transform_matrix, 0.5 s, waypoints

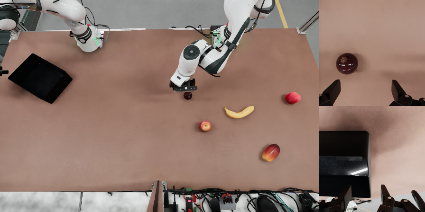R 299 -990 152, -54 35 -76, -50 -87 -5, 55. L 417 151 122, 0 0 -100, 5 -100 0, 90. Camera 854 23 1043, -33 -1 -94, 0 100 -1
right matrix: 0.677 -0.498 -0.541 0.299 -0.356 -0.866 0.351 -0.990 -0.644 -0.045 -0.764 0.152; gripper: 0.055
left matrix: 0.999 0.054 0.004 0.417 0.054 -0.999 -0.003 0.151 0.003 0.003 -1.000 0.122; gripper: 0.090

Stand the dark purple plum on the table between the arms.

right matrix: 0.676 -0.499 -0.542 0.296 -0.358 -0.865 0.351 -0.985 -0.644 -0.043 -0.764 0.117; gripper: 0.056
left matrix: 0.999 0.054 0.001 0.424 0.054 -0.999 -0.001 0.194 0.001 0.001 -1.000 0.111
